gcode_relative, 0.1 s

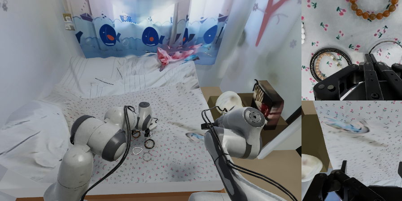R 354 -356 383, 47 1 -88, 1 100 2, 87. L 520 -7 41, -2 -7 -100, 99 -17 -1, 4. Camera -115 -17 1072, 70 -1 -71, 0 -100 1

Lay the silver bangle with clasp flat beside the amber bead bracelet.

T2 G91 G1 X0.0 Y0.0 Z0.0 A-0.2 B0.0 C0.0 S21.1
